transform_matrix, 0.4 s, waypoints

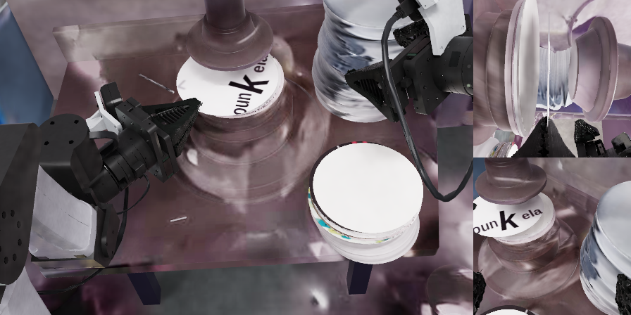R 379 -95 227, 57 69 -44, 76 -64 -3, 93. L 373 135 151, 77 -64 -2, 3 0 100, 1. Camera -118 1 705, 59 10 -80, 6 -99 -8
right matrix: 0.304 0.764 0.569 0.379 0.320 -0.645 0.694 -0.095 0.897 -0.029 -0.441 0.227; gripper: 0.093
left matrix: 0.643 0.030 0.766 0.373 0.766 0.003 -0.643 0.135 -0.022 1.000 -0.020 0.151; gripper: 0.001

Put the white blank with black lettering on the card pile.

right matrix: 0.296 0.766 0.571 0.379 0.318 -0.642 0.697 -0.095 0.900 -0.025 -0.434 0.228; gripper: 0.094
left matrix: 0.661 0.031 0.749 0.381 0.750 0.001 -0.662 0.145 -0.022 1.000 -0.023 0.149; gripper: 0.000
